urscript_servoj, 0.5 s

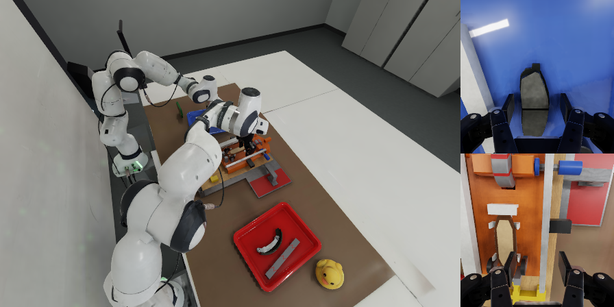R joints 27 22 7 -81 -2 105 31, 561 -24 212, 0 2 -100, 7 -100 -2, 57. L joints -21 14 19 -123 -9 138 23, 567 438 12, 0 0 -100, -26 -97 0, 62. Camera 245 -528 951, 26 55 -79, 90 -43 0
servoj([0.4777, 0.3877, 0.1254, -1.4174, -0.0339, 1.8264, 0.5426]) # right
rq_move(90) # right
servoj([-0.3655, 0.2487, 0.3336, -2.1504, -0.1534, 2.4132, 0.4002]) # left
rq_move(75) # left

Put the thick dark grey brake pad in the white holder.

servoj([0.5506, 0.5254, 0.1306, -1.1902, -0.0643, 1.7242, 0.6490]) # right
rq_move(92) # right
rq_move(74) # left
